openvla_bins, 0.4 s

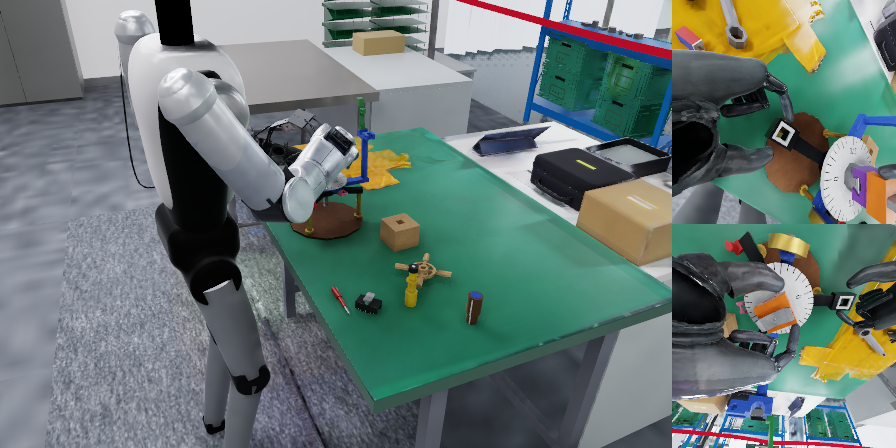R -41 -165 1454, -40 59 70, 55 -46 70, 45, tips 78 128 72, 41 141 146, 26 99 68, 2 107 72, -20 113 68. L -98 -156 1575, 49 70 -51, -85 27 -46, 41, tips 54 -121 96, 5 -137 150, -8 -97 68, -29 -99 69, -49 -97 67. Camera 768, 0 -86 -51

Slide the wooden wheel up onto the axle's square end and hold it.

128 124 125 127 128 128 120 128 128 128 128 128 128 128 128 128 128 128 128 128 128 128 124 123 131 128 128 128 123 128 128 129 128 128 128 128 128 128 128 128 128 128 128 128
